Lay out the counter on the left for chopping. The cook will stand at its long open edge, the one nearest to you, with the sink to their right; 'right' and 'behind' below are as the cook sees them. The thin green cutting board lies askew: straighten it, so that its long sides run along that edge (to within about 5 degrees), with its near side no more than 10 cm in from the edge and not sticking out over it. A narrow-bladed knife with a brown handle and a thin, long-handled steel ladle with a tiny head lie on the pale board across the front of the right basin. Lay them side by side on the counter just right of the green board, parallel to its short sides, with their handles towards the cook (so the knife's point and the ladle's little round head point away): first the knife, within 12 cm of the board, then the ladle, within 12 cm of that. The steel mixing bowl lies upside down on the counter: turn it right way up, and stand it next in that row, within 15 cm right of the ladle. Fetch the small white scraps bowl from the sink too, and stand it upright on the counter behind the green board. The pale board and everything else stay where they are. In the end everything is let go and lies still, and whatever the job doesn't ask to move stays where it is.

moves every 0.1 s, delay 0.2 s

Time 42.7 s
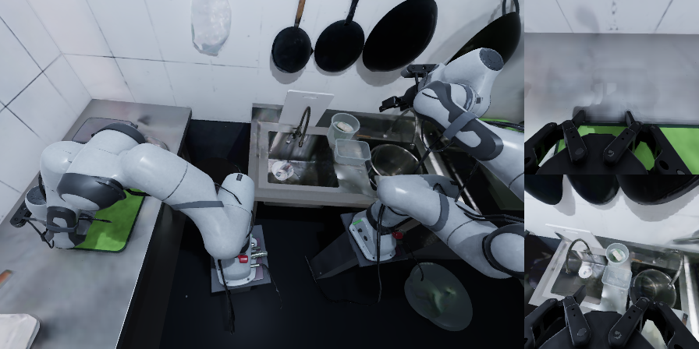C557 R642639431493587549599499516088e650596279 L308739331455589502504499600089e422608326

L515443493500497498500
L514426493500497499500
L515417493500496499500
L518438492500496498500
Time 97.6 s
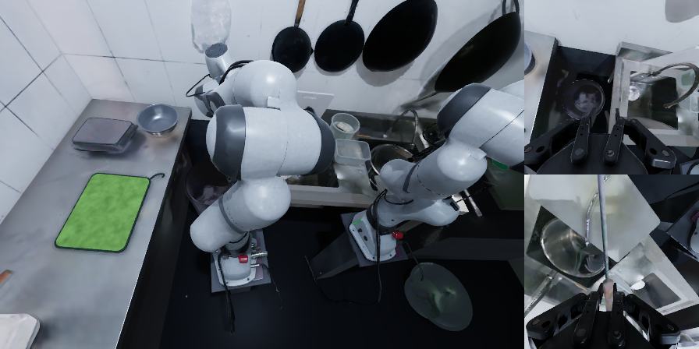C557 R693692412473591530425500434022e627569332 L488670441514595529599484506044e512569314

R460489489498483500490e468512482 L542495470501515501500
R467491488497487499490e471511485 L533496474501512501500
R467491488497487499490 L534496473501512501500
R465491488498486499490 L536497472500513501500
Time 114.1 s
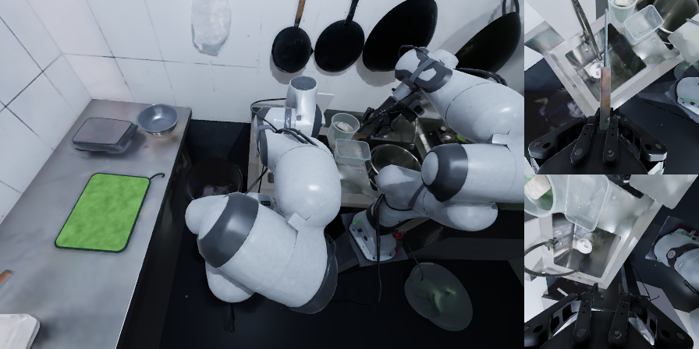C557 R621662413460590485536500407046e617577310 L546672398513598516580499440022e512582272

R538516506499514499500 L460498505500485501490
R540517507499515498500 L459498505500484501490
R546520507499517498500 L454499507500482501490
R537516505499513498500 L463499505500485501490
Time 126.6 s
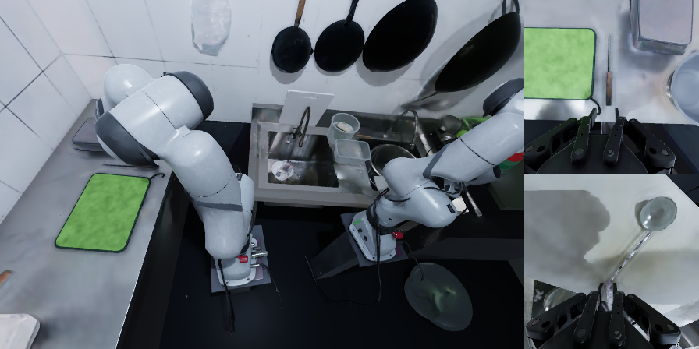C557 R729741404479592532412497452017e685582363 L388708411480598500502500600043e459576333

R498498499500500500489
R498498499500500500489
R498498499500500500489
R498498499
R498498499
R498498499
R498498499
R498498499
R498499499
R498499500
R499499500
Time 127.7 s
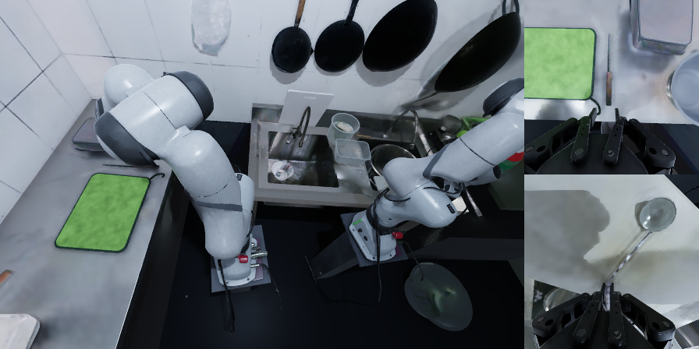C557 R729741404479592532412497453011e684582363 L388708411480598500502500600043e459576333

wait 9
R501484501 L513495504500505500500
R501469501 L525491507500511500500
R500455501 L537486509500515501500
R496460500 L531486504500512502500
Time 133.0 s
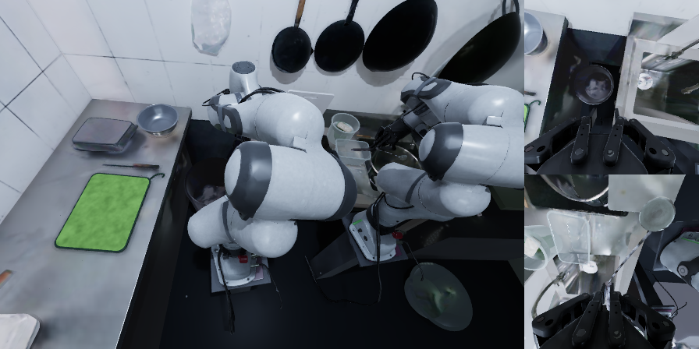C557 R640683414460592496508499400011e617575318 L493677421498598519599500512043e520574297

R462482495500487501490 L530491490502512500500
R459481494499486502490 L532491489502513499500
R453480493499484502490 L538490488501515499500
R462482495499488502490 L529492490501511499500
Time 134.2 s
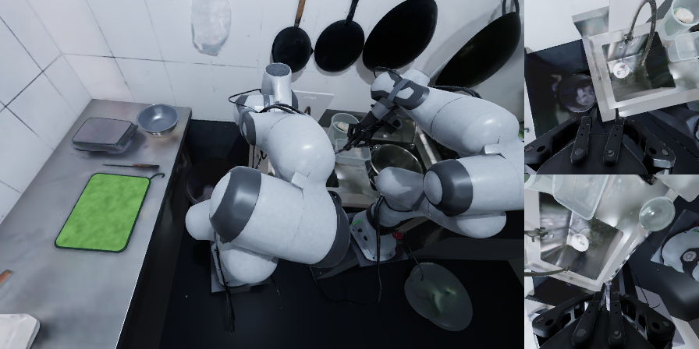C557 R608677408463591483544501410011e618579306 L523672413505598519596500472043e516577284

R474486495497492501490 L535491489501512499500
R486488498497496501490 L537491488500513500500
R492488500497498502490 L543491486500515500500
R493489500497499502490 L534492490500511499500e487497498
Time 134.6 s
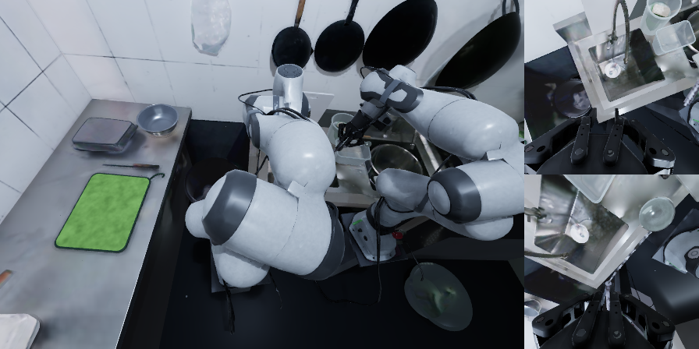C557 R598675405466592479556502417011e619580304 L535670409508598519591500458043e513578281

R493489500497499502490 L535492489500512499500e486497500
R493489500497499502490 L537493488500513499500
R493489500497499502490 L542493485500515499500
R493489500497499502490 L535494489499511499500
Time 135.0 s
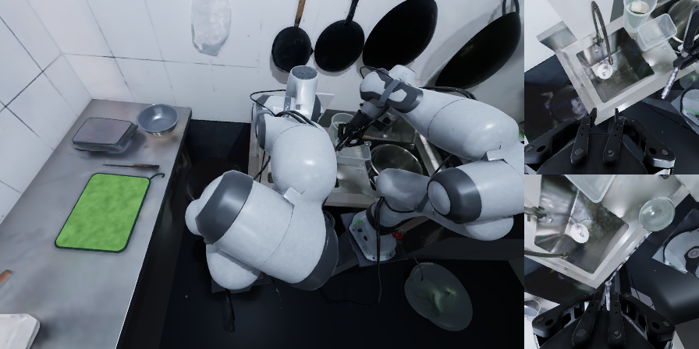C557 R598675405466592479556502417011e619580304 L546669405510598518584501445043e511578279

R494490501497499502490 L536495488499512499500
R496493502497500501490 L539495487499513498500
R498496502 L542495486499514498500
R500498501 L536496488498511498500
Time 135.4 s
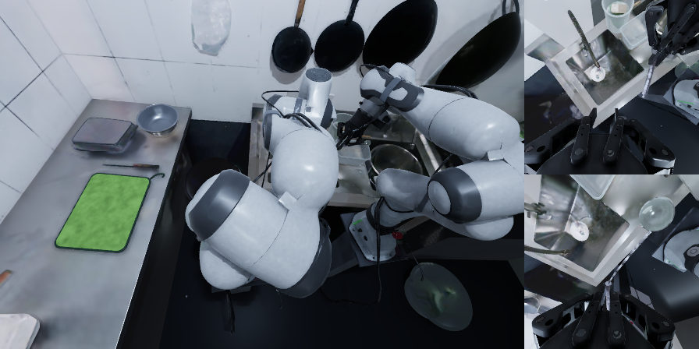C557 R596673405466591478557501418011e619579304 L556667401512598517576502434043e508578279

L533496490498510499500
L528497492498509499500
R502499501 L526497493499508499500
R502499501 L523497494499507499500
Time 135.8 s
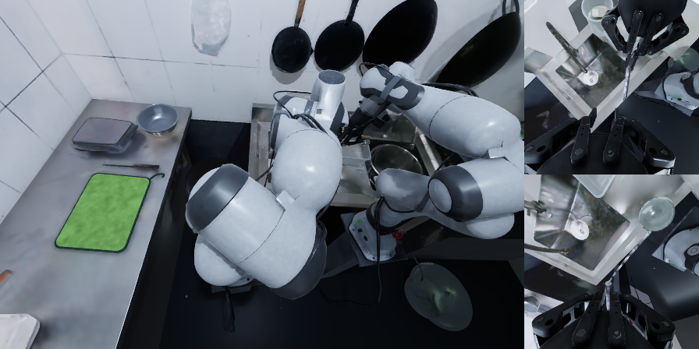C557 R595673405465591477557501418011e619579305 L566666396514598515567502426043e507577279

R502499501 L520497495499506498500e493492514
L517497497499505498500e493493513
L515497498499504499500
L514497500499503499500
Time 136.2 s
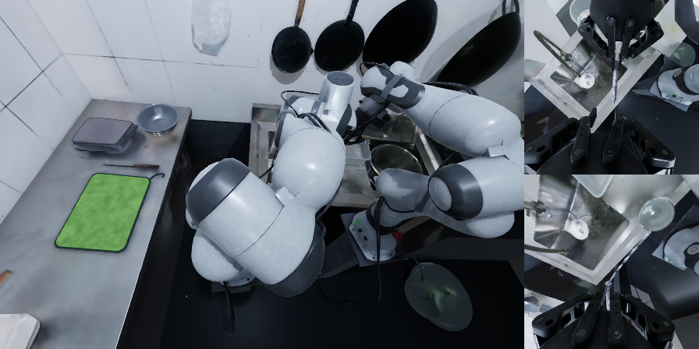C557 R595672405465591476557501418011e619579306 L572666394515598514561501421043e506576281

L513497500499503499500
L513498500499503499500
L510498501
L507498502
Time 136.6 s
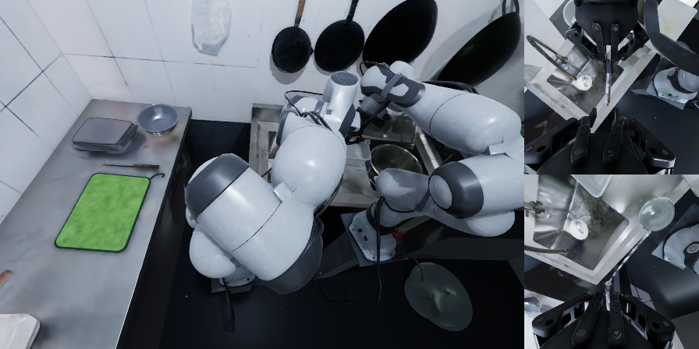C557 R596672405465590476556500417011e620578306 L575665392517598512558500418043e505575282

L505498503
L504499503
L503499503
L502499503
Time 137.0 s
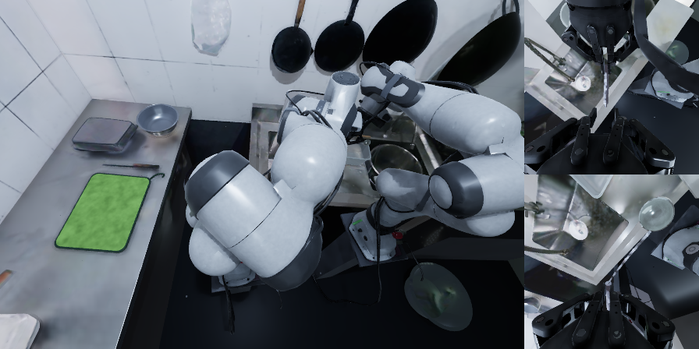C557 R596672405465591476556499417011e620578306 L576665392517598512557500418043e505575283

L502499503
L501499503
L501498503
L501498503
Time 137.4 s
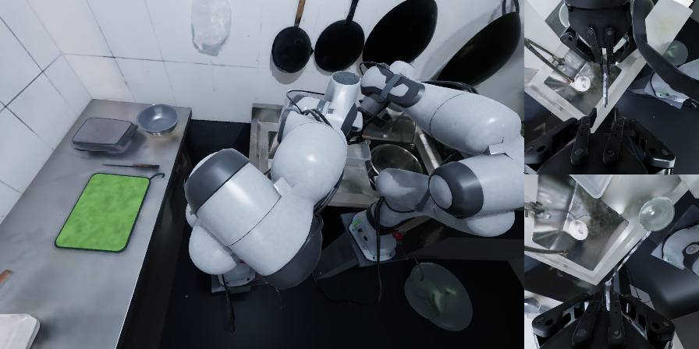C557 R596672405465591476556499417011e620578306 L577665392517598511556499417043e505575283

L501498503
L501499503
L501499503
L500499503
L500499503
L500499503
L500499503
L506504508
L511509513
L514512515
L514515514
L511516513
L508514512
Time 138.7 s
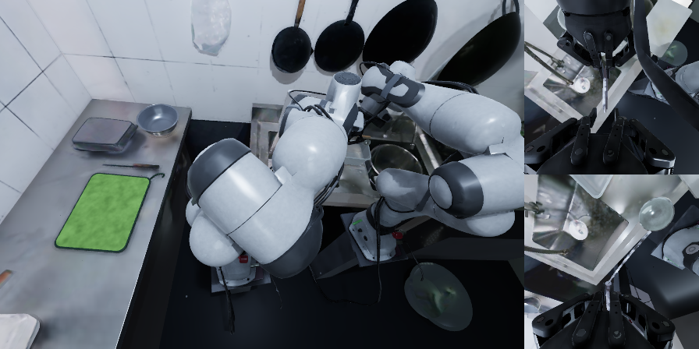C557 R596672405465591476556499417011e620578306 L580667394518598511555499417043e505573287

L506512511
L504510509
L502510508
L500510507
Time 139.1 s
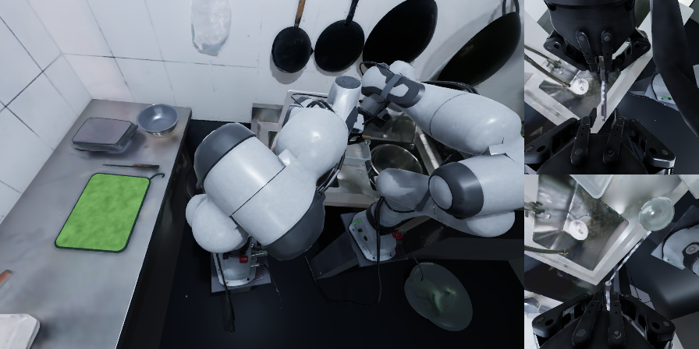C557 R596672405465591476556500417011e620578306 L582671395518598510555498417043e506571293

L499510507502498501500
L498507506502498501500
L497506506502498501500
L496504506502498501500
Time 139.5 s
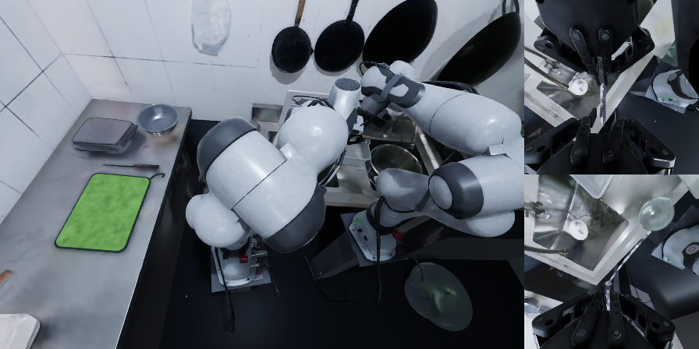C557 R596672405465591476557500417011e620578306 L583673396519598509555498416043e507571295

L496503506502498501500
L496503505502498501500
L496503505503498501500
L496503505503498501500
L496503505502498501500
L495503505502498502500
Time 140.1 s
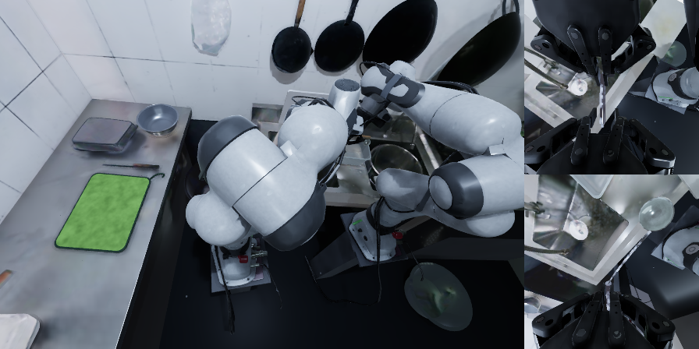C557 R596672405465591476557500417011e620578306 L584674396519598509555497416043e507571296

L495503505502498502500
L495503505502497501500
L496503505502497501500
L496503505502497501500
L496503505502498501460
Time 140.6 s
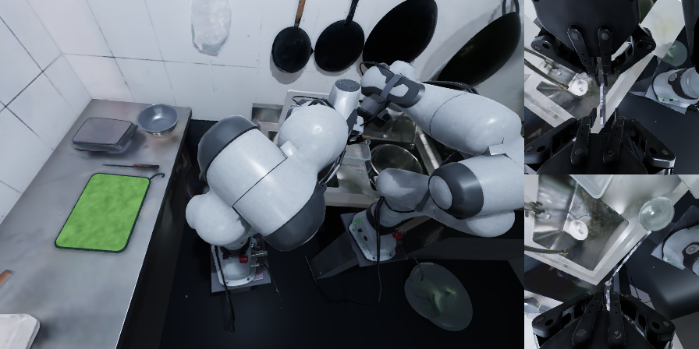C557 R596672405465591476556500417011e620578306 L584674396518598510555498416043e507571296

L496503505502498501460
L496503505502498501461
L496503505502498501471
L496503505502498501481
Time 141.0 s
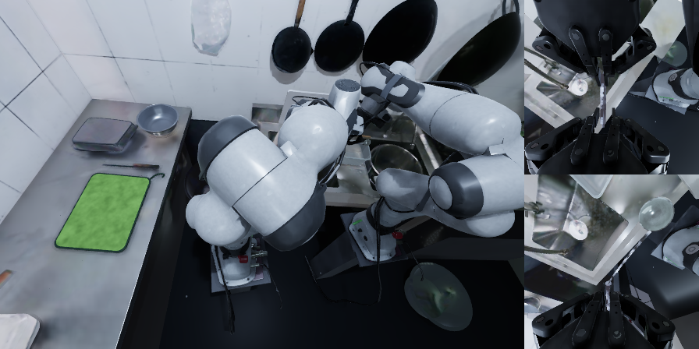C557 R596672405465591476556499417011e620578306 L584674396518598510555498416025e507571296

L498503502502498501489
R499499502 L497502502502498501489
R498499502 L497502502501498501489
R498498502 L497501502
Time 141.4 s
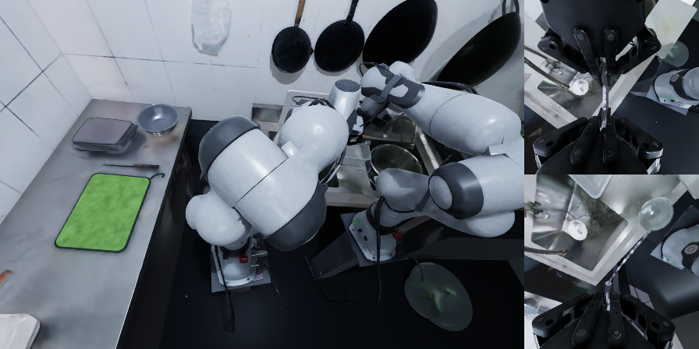C557 R596673405466591475556499417011e620578306 L583674397518598510556499417011e507571296

R498498502 L497501502
R498498502 L497501502
R498498502 L497501502
R498498502 L497501502
R498498501 L497501502
R498498501 L496501501
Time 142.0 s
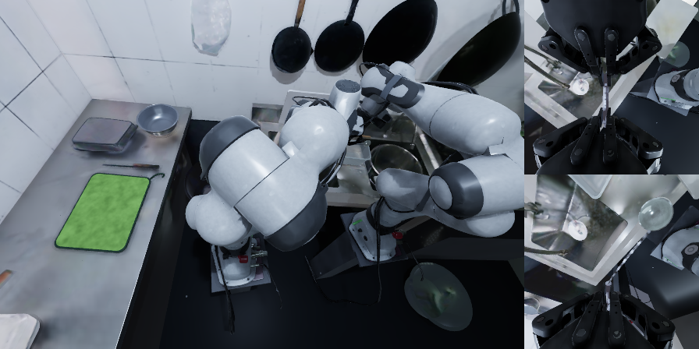C557 R596673405466591476556499417010e620578306 L583674397518598511556499417011e508571296

R498498501 L496501501
R498498501 L497501501
R498498501 L497501501
R498498501 L497501501
R498498500 L497501501
R498499500 L497501500
R498499500 L497501500
R498499500 L497501500
R498499500 L497501500
R498499500 L497502500
L497502500
L497502499
L497502499
L497502499
L498502499
L498502499
R499500499500500501535 L498502499
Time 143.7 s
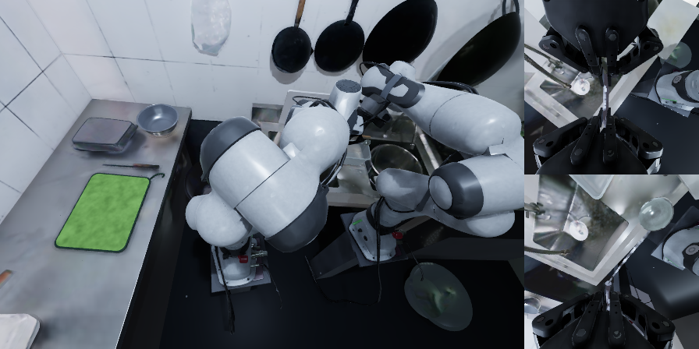C557 R596672406466591476556500417010e620578306 L583674397517598512557500418011e508571295

R499500499500500501535 L498502499
R499500499500500500534 L498502499
R503503498500500499524 L503498499
R505505498499500499515 L507494499
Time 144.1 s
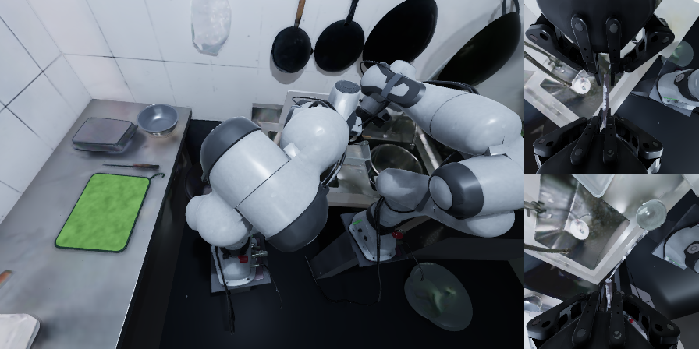C557 R595671406464590477556501417026e620578306 L581676397516598511557500418011e508571296

R506506497499500499506 L507494500
R506506498 L507494500
R506506498 L507494500
R506506498 L507494500
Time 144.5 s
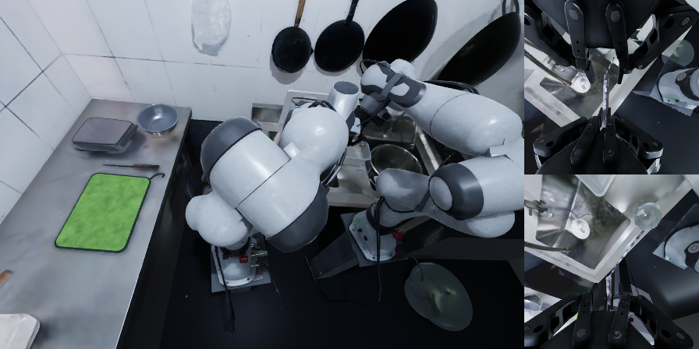C557 R594671406464590477557501418046e620578306 L581676397516598511558500418011e508571296

R506507498 L507494500
R506507498 L506495499
R506507498 L505496499
R506507498 L503498498
R510493501 L488499492
R515480504 L474499485500498499490
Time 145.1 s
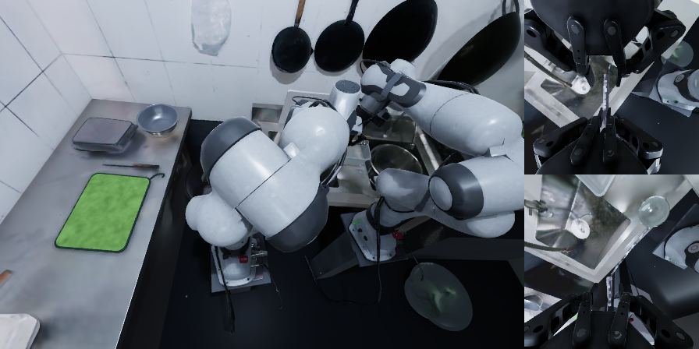C557 R594671406464590477557501418046e620578306 L582675398516598512557500418011e508571295

R519467507 L461499479
R517469508 L462498479
R525471508501498497500 L458495487500493499490
R533475507501497496500 L455493496500488499490
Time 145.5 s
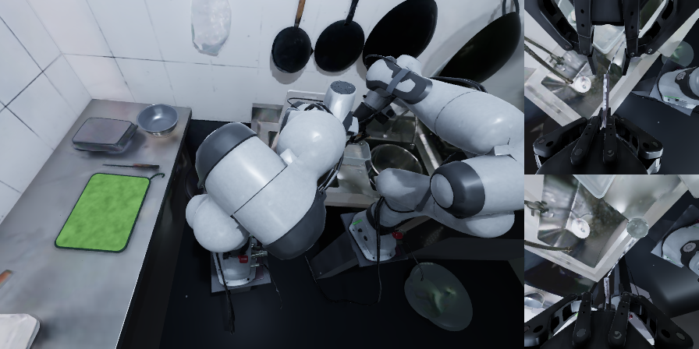C557 R597666406463590476557501418046e620578306 L577675396516598512559500419011e507572292

R541476506501495495500 L451492502499484499490
R533482505501496497500 L462494501499487499490
R537489504502494497508 L462495503499486499490
R542496503503492496508 L461496505499484499490
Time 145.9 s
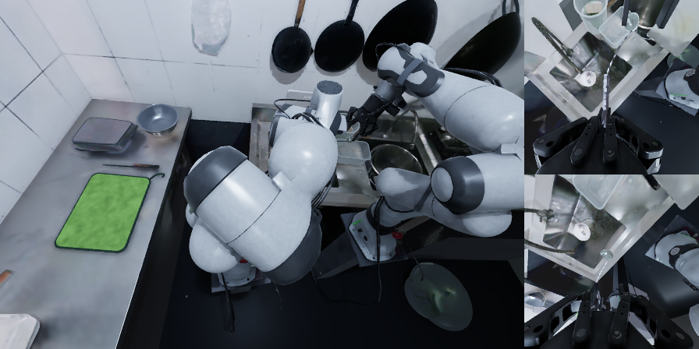C557 R604658408465591476558501418046e621578306 L566674397515598515566501425011e505574284

R550499502503490496505 L455495508498482499490
R540500501502492497500 L464496505498486499490
R541499501502491497505 L462496505498485499490
R544500501502490496505 L461497505499484499490
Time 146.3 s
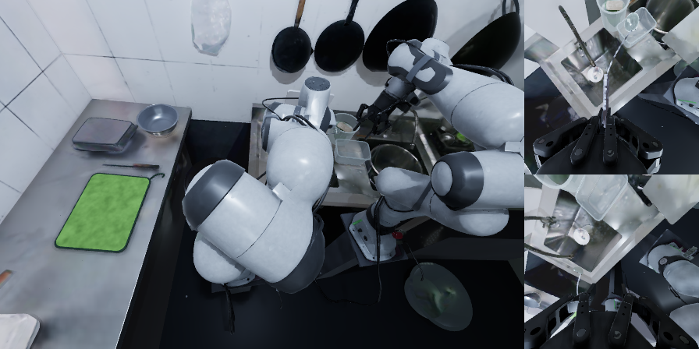C557 R615656409469592477562502421054e621577307 L555672400513598517576501435011e506576280

R551500502502489496500 L455497507499481500490
R540499502501492497500 L463498503499486500490
R541499503502492498505 L461498503498485500490e504505493
R544499503502490497505 L459499504498484501490
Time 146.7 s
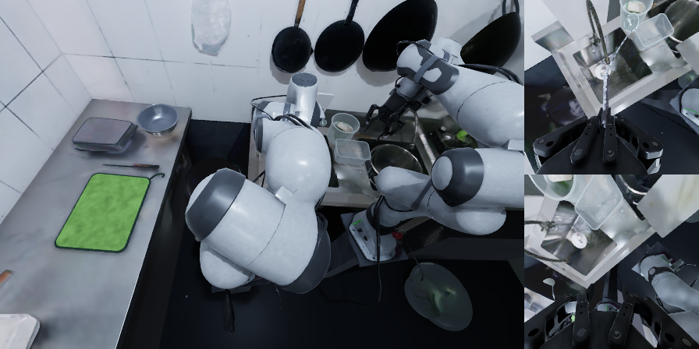C557 R626655409473594478567502426059e621577308 L545672404512597519585500447011e508577279

R551500503502489496500 L454499506498482501490
R540500504501491497500 L464500503498486501490
R542500506502491497505 L463501503498486500490
R545501507502490497505 L461501503498484500490
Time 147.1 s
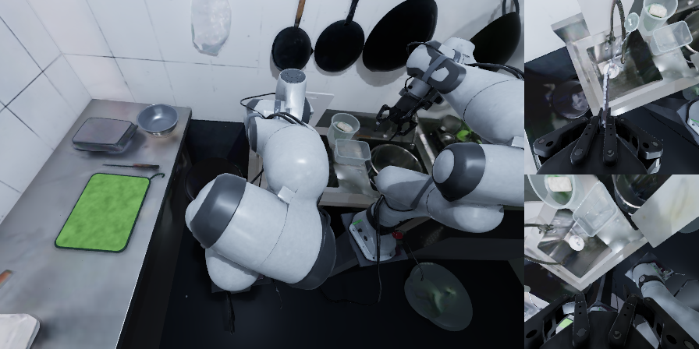C557 R638655408476595479572503431064e622576309 L535671408508598520592500461011e510578279

R553501507503489496500 L455501504499482500490
R542501508503492497500 L463501502499486500490
R544502509503491496505 L462502502499486501490
R547502510503490496505 L461503503499484501490
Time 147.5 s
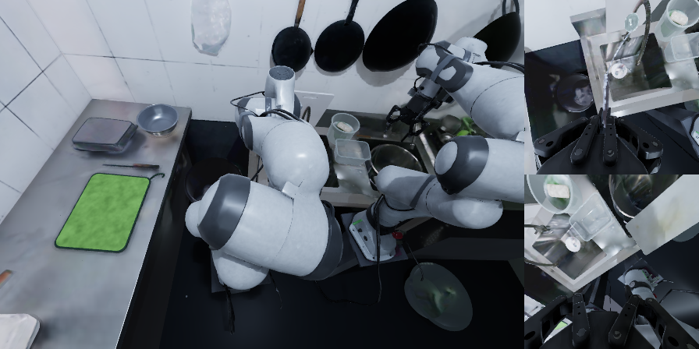C557 R649654407479595479577503436069e623575311 L525672411506598521597500475011e512578281

R554502510504489495500 L456503506499482501490
R544502510503491496500 L465503504500486500490
R545502509503491496505 L464504505500485500490
R548502509503490496505 L462506506500484500490
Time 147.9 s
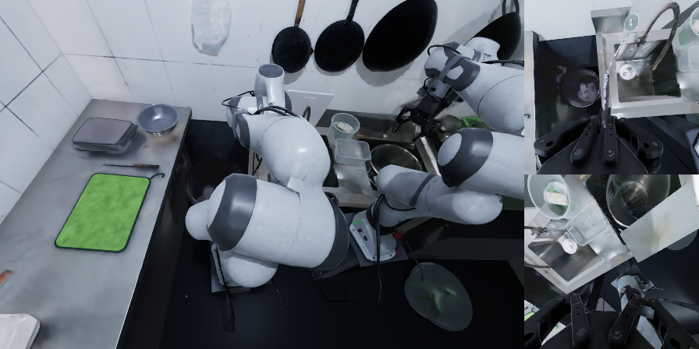C557 R660654408483596480581502441074e624574313 L514672413502598521599500490011e515578283

R555502509504489495500 L457508508500482500490
R544502509503491496500 L466507506500486500490
R546502509503491496505 L465509506499486500490
R549502509503490496505 L463510507499485500490
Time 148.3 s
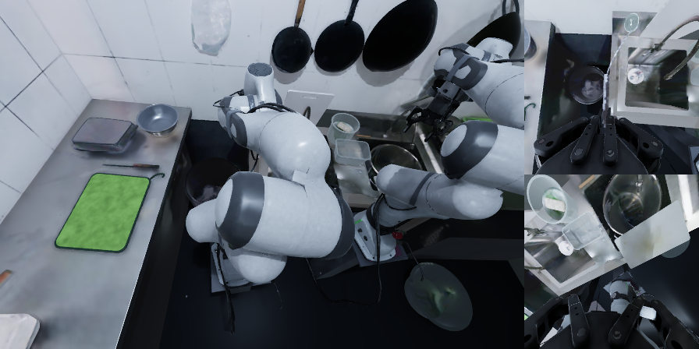C557 R671654408486597482584502446079e626573315 L504673415499598521600500505011e518577285

R555501509503489495500 L458511509499482500490
R545502508502491496500 L467509507500486499490
R531502508501493497500 L466511508499485499490
R519503509501494497500 L463511508499484500490
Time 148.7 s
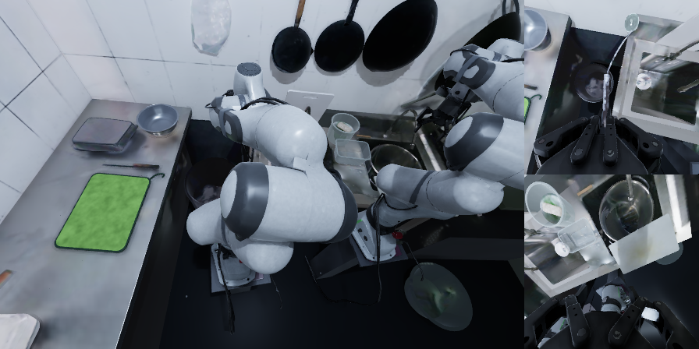C557 R683653408489598484588502452085e628572318 L493675417496598521598500520011e519576290

R514502509501495497500 L460512509499483500490
R512502508501496497500 L456513511499481500490
R512502507501496497500 L455515511500480500490
R512502507500496497500 L457515511499481499490
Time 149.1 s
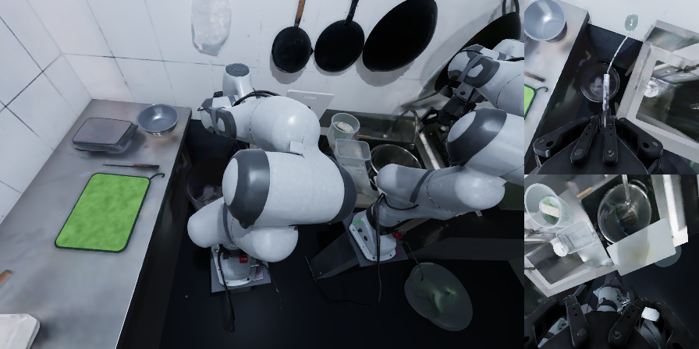C557 R686653408489598484589502454085e629571319 L482678418492598520594500535011e519574297

R512503507500496497500 L457517511499481499490e482489538
R512503507500496497500 L456518511499480499490
R511503507500496497500 L457518511500481499490
R511503507500496497500 L457520511500481499490
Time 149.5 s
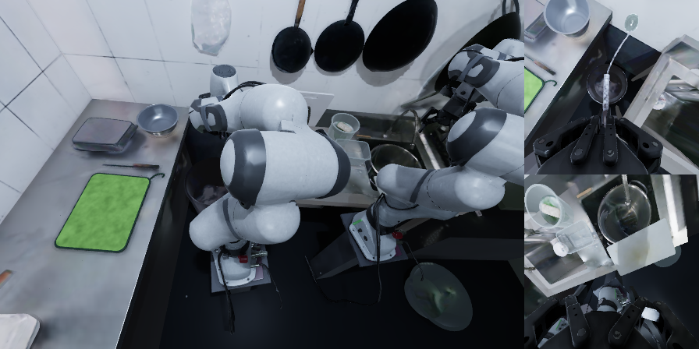C557 R686653408489598484589502454085e629571319 L469681420488598518585500553011e517572306

R511502507501496497500 L457521510499480499490
R511502507501496497500 L458520509499480499490
R511502507501496497500 L457521510500480499490
R511502507501496497500 L457522510500481498490
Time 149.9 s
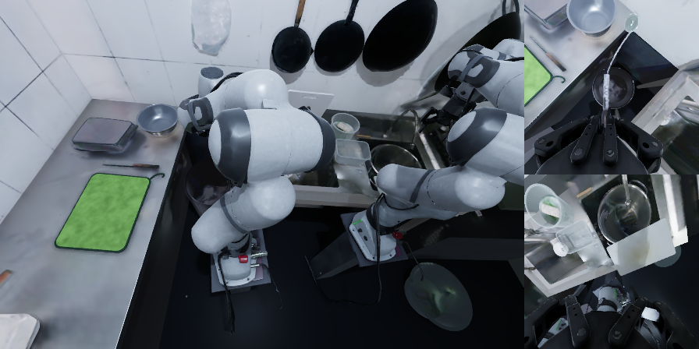C557 R686653408489598484589502454085e629571319 L456686422485598515573501568011e512569316

R511503507501496497500 L457523509500481498490
R510503506500497497500 L457525508500481498490
R507502504 L457526509500480498490
R505502503 L458527509501481498490
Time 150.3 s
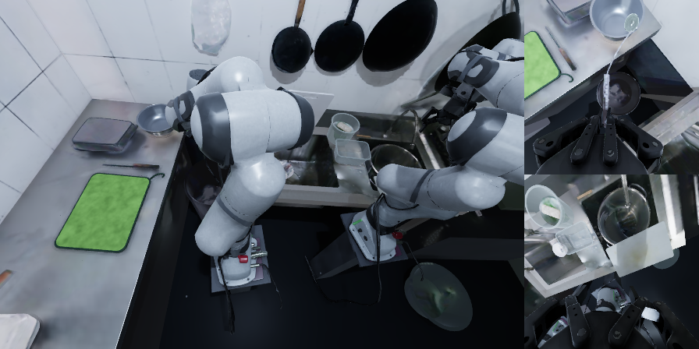C557 R687653409491598485590501456085e629571320 L443692423482598512558501581011e503568325

R504501503 L458527509501481498490
R504501503 L458528508501481498490
R504501503 L459529508501480497490
R504501503 L471523508501486497490
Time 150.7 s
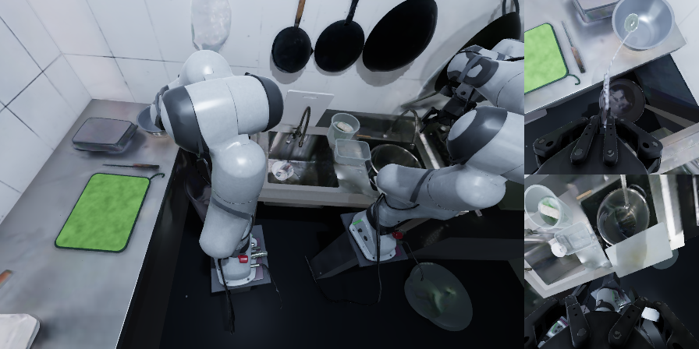C557 R688654409491598485590501456085e630571320 L429698424479597508541502591011e489569332

R503501502 L471524506501486497490
R503501502 L467525504500485498490
R502501501 L461527502500483499490
L469523501499487499490
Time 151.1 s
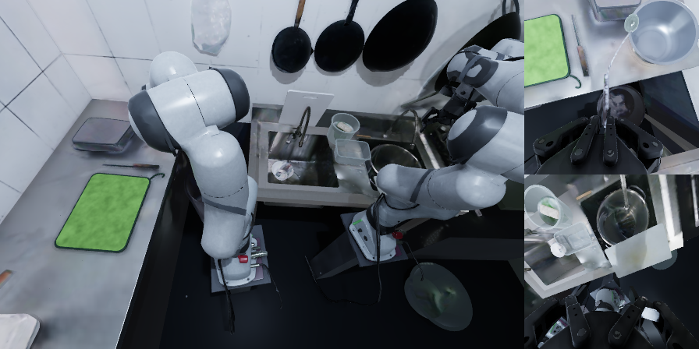C557 R688654410492598485590500456085e630570320 L421704425479598506528500596011e475571335

L470526500498486499490
L469527500498485499490
L464529500497483499490
L470524499497487500490
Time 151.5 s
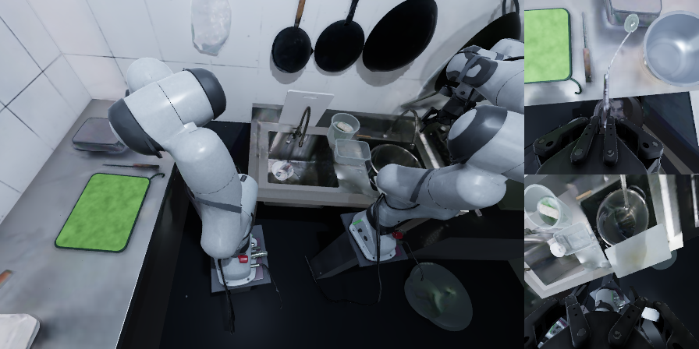C557 R689654410492598484590500457085e630570321 L409711425479598505511498599011e462576338

L469528499497487500490
L470531499497487500490
L470531498497487500490
L475527498497490500490
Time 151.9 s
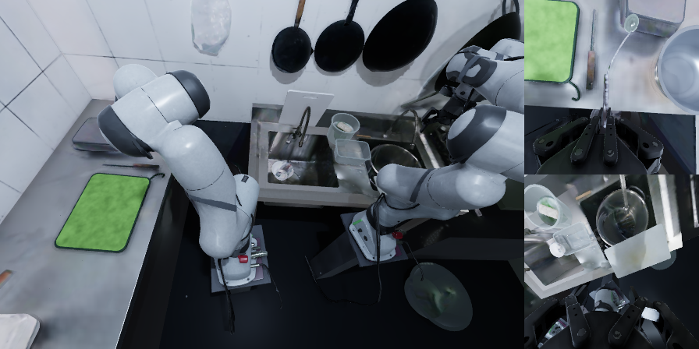C557 R689654410493598484590500457085e630570321 L400718425480598502497497600011e454581341

L482526498497493501490
L489524498496496501490
L493522499496498501490
L495520499497499501490
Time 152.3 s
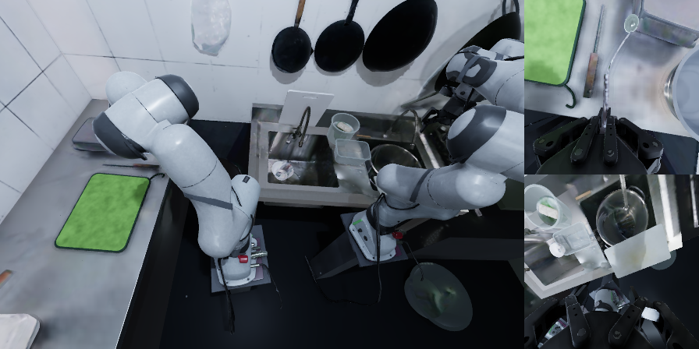C557 R689654410493598484590500457085e630570321 L394726425481598500487497599011e447586344

L495517498497499502490
L495514497498499502490
L495512497
L496511498
